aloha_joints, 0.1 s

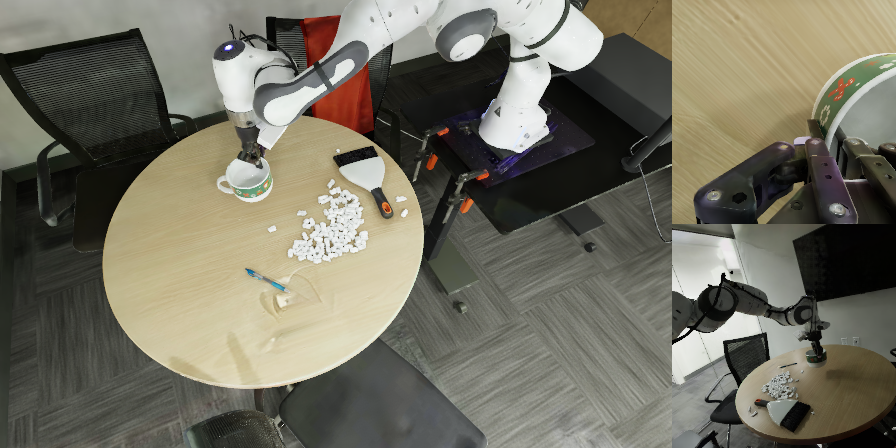R joints 0 58 -19 -63 17 118 30, 747 -161 119, -2 0 -100, 77 64 -2, 10. Camera 864 583 897, -24 -50 -83, -90 43 0
[-0.006, 1.016, -0.335, -1.104, 0.302, 2.060, 0.520, 0.11]

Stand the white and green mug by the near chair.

[-0.003, 1.004, -0.335, -1.123, 0.302, 2.081, 0.520, 0.00]
